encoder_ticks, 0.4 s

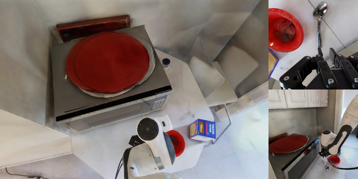R joints 56 14 -50 -146 -6 165 47, 504 20 130, 20 -17 -96, 51 86 -5, 24. Camera 344 131 923, 45 -3 -89, -7 -100 0
2686,2206,1484,389,1975,3924,2584,24

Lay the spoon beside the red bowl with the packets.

2684,2213,1486,392,1977,3928,2583,24
